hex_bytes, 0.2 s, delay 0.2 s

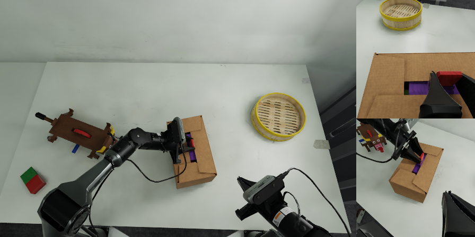R 168 635 101, -44 60 67, 84 0 55, 0. L 32 766 256, 81 58 12, 16 -2 -99, 30. Camera 943, -1 91 43, 100 2 0

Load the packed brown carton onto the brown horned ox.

800800800800800800FFF8BC7E871A83D8107F8FFF
